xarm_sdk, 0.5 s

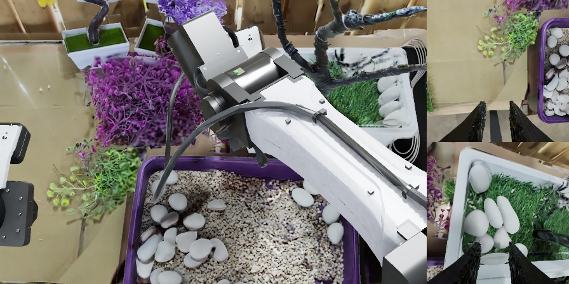R 418 -63 141, 53 -27 -80, 8 -93 37, 31. L 251 234 169, 36 -12 -93, -8 -99 10, 26. Camera 36 6 762, 46 0 -89, 0 -100 0
right.set_servo_cartesian([418.1, -63.3, 141.4, 155.4, -28.1, 17.0])
right.set_gripper_position(278)
left.set_servo_cartesian([251.2, 234.0, 169.3, 174.0, -21.3, -2.5])
left.set_gripper_position(232)

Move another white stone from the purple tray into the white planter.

right.set_servo_cartesian([313.0, -76.4, 119.8, 177.4, -54.3, -19.5])
right.set_gripper_position(487)
left.set_servo_cartesian([251.3, 233.9, 169.3, 173.9, -21.3, -2.5])
left.set_gripper_position(234)
